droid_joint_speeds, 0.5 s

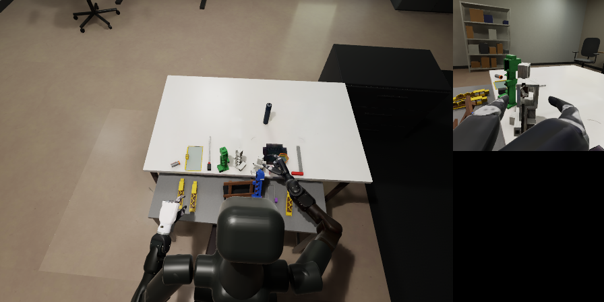R joints -43 -38 51 14 47 0 -19, 569 -130 148, 37 93 0, 93 -37 4, 52, tips -10 77 175, -10 143 187, -17 88 124, -37 96 123, -56 103 119. L joints 21 32 6 -40 40 3 3, 308 263 163, 72 -44 -53, 63 10 77, 44, tips -11 89 166, -12 156 169, 6 108 114, 22 106 114, 43 109 112. Camera -90 49 1281, 53 3 -85, 6 -100 1

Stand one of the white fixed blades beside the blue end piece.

[-0.02, 0.05, 0.01, 0.04, -0.02, 0.00, -0.01, 0.44, 0.000, 0.000, 0.000, 0.000, 0.000, 0.000, 0.000, 0.000, 0.000, 0.000, 0.000, 0.000, 0.000, 0.000, 0.000, 0.00, 0.00, 0.00, 0.00, 0.00, 0.00, 0.00, 0.51, 0.000, 0.000, 0.000, 0.000, 0.000, 0.000, 0.000, 0.000, 0.000, 0.000, 0.000, 0.000, 0.000, 0.000, 0.000]
